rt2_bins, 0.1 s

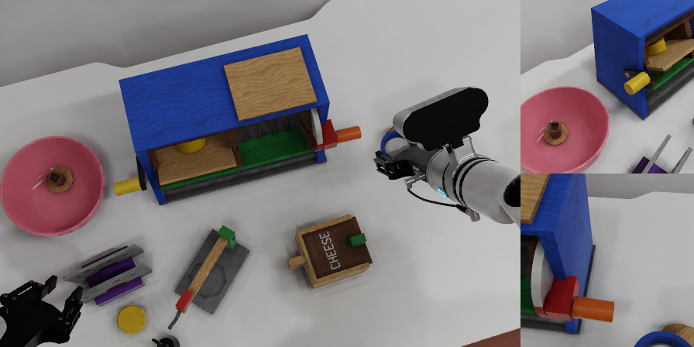R 397 -208 108, 52 5 -85, 12 -99 1, 50. L 335 269 165, 50 -44 -75, -64 -77 2, 31. Camera 179 64 947, 28 -9 -96, -30 -95 0

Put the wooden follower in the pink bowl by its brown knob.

0 137 120 124 128 130 125 99 128 128 127 128 128 128 126
